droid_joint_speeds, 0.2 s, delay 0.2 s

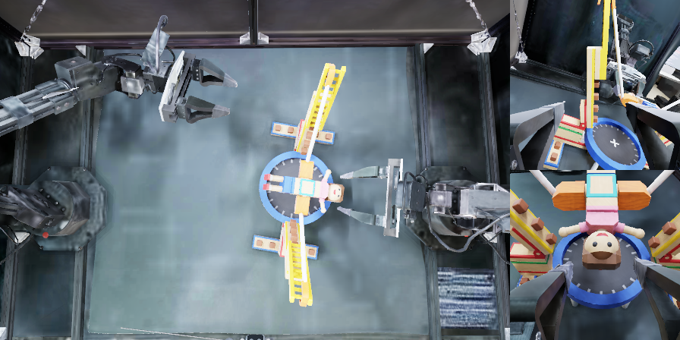R joints -6 -48 77 5 -11 -6, 30 -184 164, 11 94 -34, 99 -11 2, 57. L joints 52 7 34 71 -69 -68, 210 49 235, -17 -98 -1, -91 16 39, 61. Camera 0 -7 853, 11 1 -99, 0 -100 -1

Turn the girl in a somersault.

[0.00, 0.22, -0.03, -0.08, -0.19, 0.09, 0.07, 0.00, 0.00, 0.00, 0.00, 0.00, 0.00, 0.01]
